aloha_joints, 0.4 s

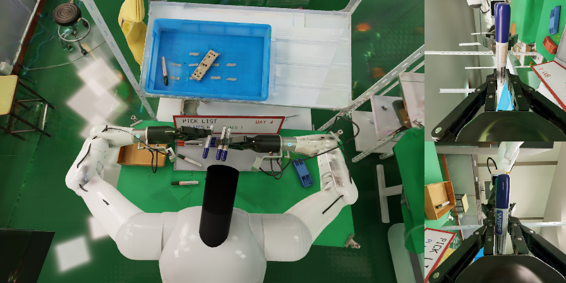R joints 77 -40 -51 55 -21 -92 -104, 331 -21 377, 0 100 0, 0 0 100, 16. L joints -93 39 79 -49 7 90 111, 373 19 376, 5 -100 -1, 0 1 -100, 17. Camera 32 10 1247, 33 -1 -94, 1 -100 1
[-1.629, 0.679, 1.384, -0.849, 0.116, 1.568, 1.938, 0.17, 1.341, -0.703, -0.890, 0.965, -0.374, -1.605, -1.806, 0.17]

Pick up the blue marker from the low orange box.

[-1.625, 0.677, 1.382, -0.894, 0.113, 1.526, 1.938, 0.00, 1.341, -0.703, -0.890, 0.965, -0.374, -1.605, -1.806, 0.30]
